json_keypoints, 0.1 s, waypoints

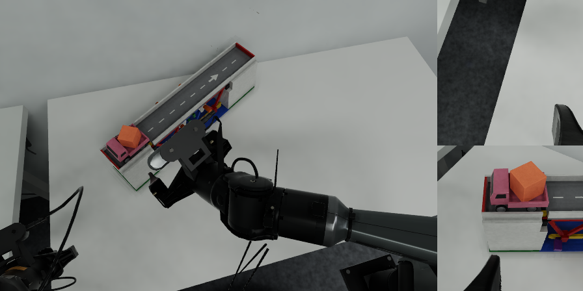R 317 75 247, 68 40 -61, 51 -86 0, 96. L 224 362 128, 40 11 -91, 27 -96 0, 22. Camera 98 54 740, 41 -11 -90, -26 -97 0
{"right": {"points": [235.7, 26.6, 320.7, 287.5, 125.0, 247.2, 346.7, 25.0, 246.9]}, "left": {"points": [176.6, 349.1, 236.9, 229.9, 342.4, 127.6, 218.8, 382.5, 127.6]}}

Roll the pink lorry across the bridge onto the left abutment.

{"right": {"points": [235.2, 25.8, 318.8, 286.4, 123.6, 243.8, 345.6, 23.0, 243.8]}, "left": {"points": [176.0, 349.2, 236.3, 229.4, 341.8, 127.1, 218.3, 382.3, 126.9]}}
